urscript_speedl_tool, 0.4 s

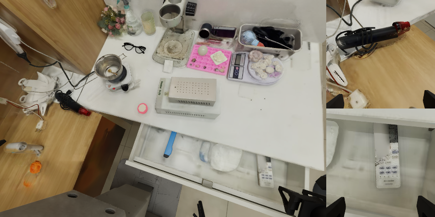R 349 571 -110, -3 90 43, 98 11 -15, 71. L -674 447 76, 63 53 57, 66 1 -75, 77. Camera 613, -12 94 32, 99 13 0

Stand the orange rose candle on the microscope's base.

speedl(in_tool([0.000, 0.000, 0.000, 0.00, 0.00, 0.00]), a=5) # right
rq_move(52) # right
speedl(in_tool([-0.086, 0.038, -0.063, -0.11, -0.10, 0.07]), a=5) # left
rq_move(39) # left
